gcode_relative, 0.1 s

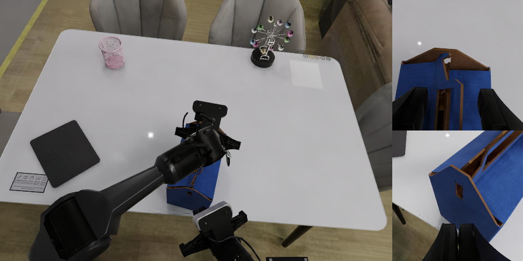R 154 -16 172, 69 41 -60, 50 -87 -1, 0. L 361 -29 197, 59 -13 -80, -19 -98 2, 45. Camera 6 47 814, 51 -6 -86, 3 -100 9

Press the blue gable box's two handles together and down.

T2 G91 G1 X0.4 Y1.2 Z-1.3 A0.0 B0.0 C0.0 S34.7
